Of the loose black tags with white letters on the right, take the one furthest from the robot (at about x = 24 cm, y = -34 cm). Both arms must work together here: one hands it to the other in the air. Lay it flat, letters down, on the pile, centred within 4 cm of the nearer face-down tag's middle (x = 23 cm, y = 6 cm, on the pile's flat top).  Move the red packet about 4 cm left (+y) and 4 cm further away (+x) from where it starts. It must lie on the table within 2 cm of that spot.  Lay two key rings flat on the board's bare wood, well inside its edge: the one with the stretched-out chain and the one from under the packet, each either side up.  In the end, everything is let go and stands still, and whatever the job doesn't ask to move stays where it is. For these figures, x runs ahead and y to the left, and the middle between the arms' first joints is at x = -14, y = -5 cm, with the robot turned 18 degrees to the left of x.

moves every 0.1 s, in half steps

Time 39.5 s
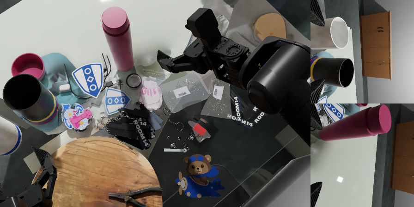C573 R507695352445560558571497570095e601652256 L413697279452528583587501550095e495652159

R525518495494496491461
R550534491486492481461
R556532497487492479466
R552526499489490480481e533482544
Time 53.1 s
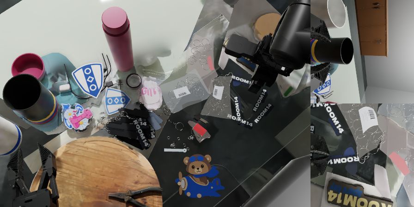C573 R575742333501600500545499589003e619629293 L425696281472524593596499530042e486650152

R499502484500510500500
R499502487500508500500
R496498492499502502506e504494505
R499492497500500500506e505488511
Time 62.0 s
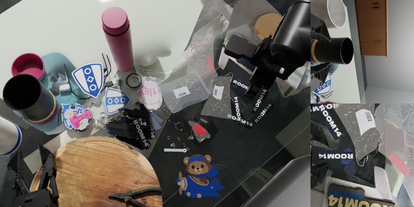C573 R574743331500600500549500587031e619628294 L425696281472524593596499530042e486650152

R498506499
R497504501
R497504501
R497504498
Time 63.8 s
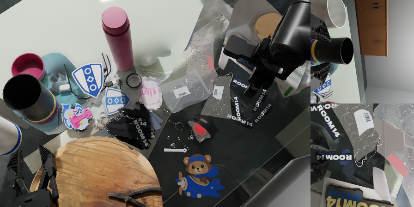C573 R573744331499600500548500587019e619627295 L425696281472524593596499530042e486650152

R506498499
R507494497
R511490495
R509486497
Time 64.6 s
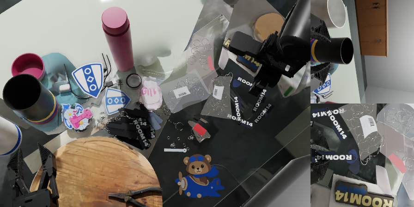C573 R575737330500600501548500587019e623624295 L425696281472524593596499530042e486650152

hold
hold
hold
R482474502498494513490 L519494504503510499500
R463450501498486528490 L537488506504522498500
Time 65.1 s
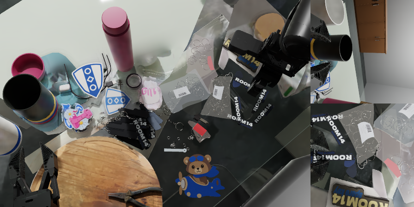C573 R571733330492600499546504589019e625621295 L427695282477523595597498524042e485649151

R481462504499488519490 L527494504503516499500
R485464497499488516490 L527492504503514499500
R463452494498484528490 L540488508504522498500e473492489
R478464500499490519490 L525488505503516499500e475492490
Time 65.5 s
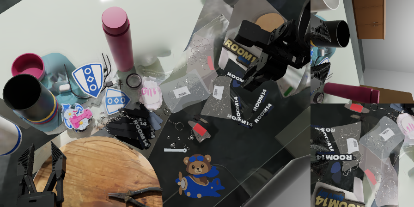C573 R564724330475597497536512593019e632610297 L434693282489521597599497512042e481648150

R484470491499490516490 L525490505502516501500
R458458483498484528490 L540486508506522499500
R475470490500488517490 L527490506503514499500
R480478484499490516490 L525492505503514499500
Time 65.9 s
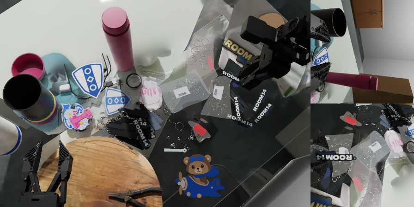C573 R557718328461592494526517595020e635603297 L440691283501519598600496499042e478647149

R454466478498486528490 L538486509506522499500
R472476484498488518490 L524490507503514499500
R473480479498488518490 L526488508503514499500
R451470476498484528490 L540484508506522499500
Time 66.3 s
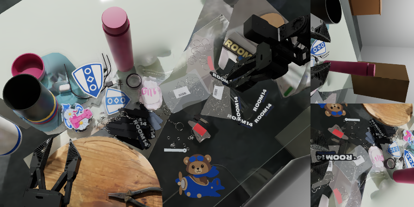C573 R548711324446584488513522597020e636600297 L447689285514516598599495486042e475647150

R472484481499490516490 L525488505503516499500
R470486480499490519490 L524490507503516499500
R449476472500486529490 L538486509506522499500
R466486479496490519490 L526490508503514499500
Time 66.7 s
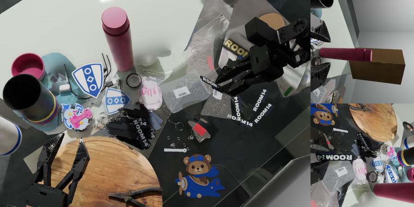C573 R540707320435574482500523597020e637602295 L454687286527513595596495473042e471647152

R465486476496490519490 L524490507503514499500
R446474476500486529490 L539484507506522499500
R460484480498490521490 L526488508503516499500
R459484482498492521490 L526488508503516499500
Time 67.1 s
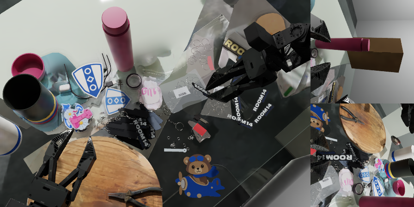C573 R532703315426563476488524596020e636608292 L460685287539511592592495462042e469648154

R444472476500486529490 L537486506506522499500
R458482481500490522490 L526488508506514499500
R457482485500492522490e484550477 L525488510503514499500
R446474476500486529490 L538484509504522498500
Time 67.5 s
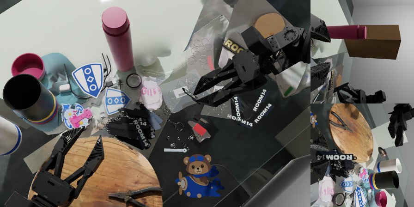C573 R524699310419550468475521595019e633617289 L467682287551508586586496449042e467648158

R456480482497492522490 L524488507504516498500
R455480484497490522490 L523488509504514501500
R444472476500484529490 L539486507506520499500
R455480484500492522490 L528486509504516498500
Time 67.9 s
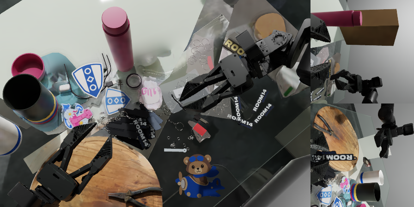C573 R515694305415535460464517592020e627627285 L473680288561505579579497439042e464649162

R455478484499492523490 L528488509503516499500
R448474474500484529490 L538486509506522499500
R455482481500490522490 L528488509504516498500
R456480487499492519490 L522488510503512499500
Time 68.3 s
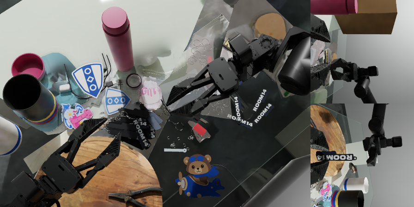C573 R507690301414521453455512588020e619635283 L479678289570503571571498430042e463650168

R458478481500488522490 L527488506503516499500
R453478480499490523490 L530488509504516498500
R470488491498494513490 L517492507503508499500
R476490493499496509490 L514492505503506499500
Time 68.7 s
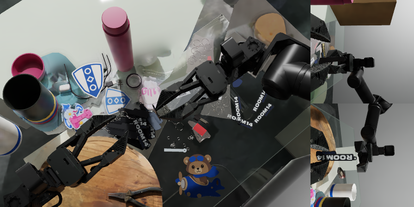C573 R500687297415511448448507585020e611641282 L483676290576502565565498424042e462650172

R477488491499494512490 L515492503503508499500
R476488489499494512490 L515492506503508499500
R478490493500496510490 L511494505503508499500
R483490493502496508490 L509494504503506499500
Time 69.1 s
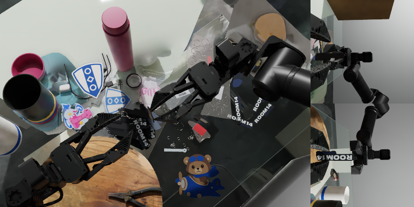C573 R497686295417505445445503583020e606643282 L486676290580501560560499420042e461651174

R485492494500496507490 L509494504500504500500
R485492494500496507490 L511494502500506500500
R483492493499496509490 L511494502503506499500
R486492495498498506490 L507496505
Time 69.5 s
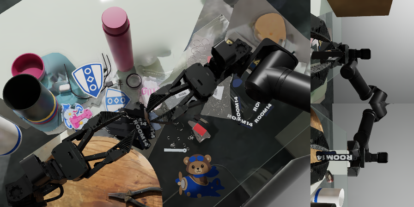C573 R495685294418501442442501582020e602645282 L488675290582500558558500418042e461651176

R491496499 L505498503
R497496501
R497496501
hold
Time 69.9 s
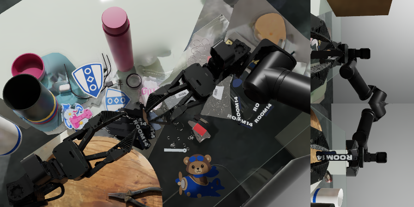C573 R494684294418500443443501582020e602645282 L488675291582500558558500418042e461651176

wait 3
L513502506
L524502511
L527504514
L522502510
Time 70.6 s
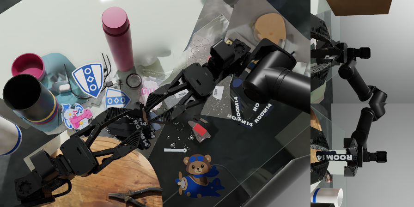C573 R494684294418500443443501582020e602645282 L492675293582499558558500418042e463651177

L513502506
L510502507
L512502508
L510502507
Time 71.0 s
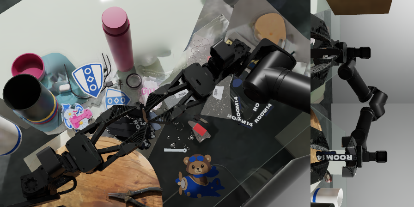C573 R494684294418500443443501582020e602645282 L494675294582499557558500418042e464652178

L508500506
L509500508
L510500507
L505500503499502502464
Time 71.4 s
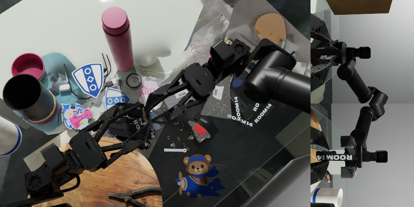C573 R494684294418500443443501582020e602645282 L496675295582499557557500418042e464652179

L502500501499502502464
L500500500500500500473
L498502499500500500491
L498502499500500500494
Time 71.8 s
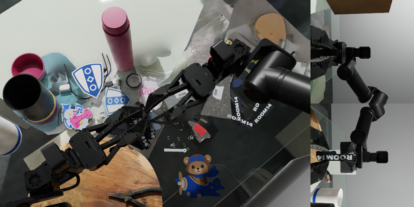C573 R494684294418500442442501582019e602645282 L496675296582500557557500418013e464652179

L500502500500500500494
L500502500500500500494
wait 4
R500500500502500501515
R500500500502500501515
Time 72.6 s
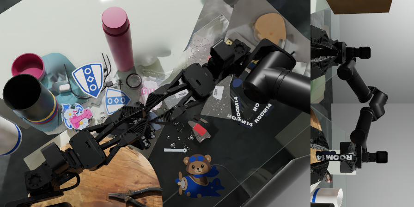C573 R494684294418500442442500582024e602645282 L496675296582500557557500418013e464652179

R500500500500500500511
R502502501500500500505
hold
hold
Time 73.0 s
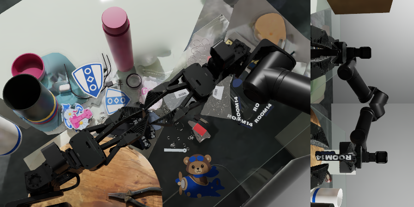C573 R494684294418500442442500582032e601645282 L496676295582500557557500418013e464652179

hold
hold
R517502511
R533504523
R543512529504504483500 L496520499495506514490
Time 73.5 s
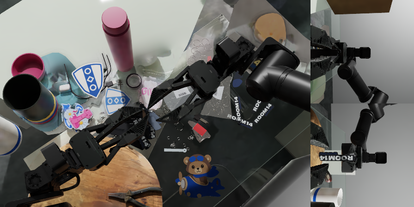C573 R498684297418501443443501582033e604644283 L496676295583502556556500417013e464652180

R546516529509510470500 L493540500491512530490
R553520522512510465500 L489544502492514536490
R554526513512508465500 L491542503494514537490
R554528510512508465500 L489544502492514536490
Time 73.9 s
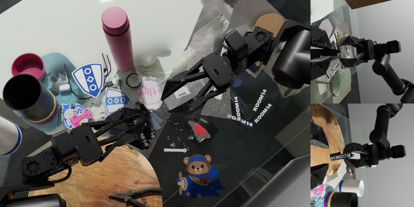C573 R505688302416522450450506586033e617635286 L495685295584523549549507413013e458650183

R554530510510508464500 L489542502492514536490
R552532509510508464500 L489544502492514536490
R548532508510508464500 L491544503494514534490
R547532506510508464500 L491544503492514536490
